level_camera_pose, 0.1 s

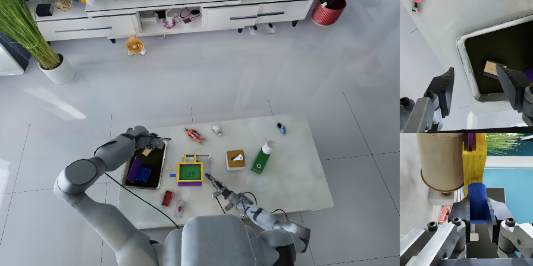R 36 1376 342, -71 -1 70, 0 -100 -2, 18. L -269 1206 493, 3 95 31, -31 30 -90, 45. Camera 1474, -1 91 42, 100 1 0
R509844336429499570500400498018 L433801373503595531469530410045

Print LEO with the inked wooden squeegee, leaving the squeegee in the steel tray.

R509844336429499570500400498000 L429809374494595531463527411049
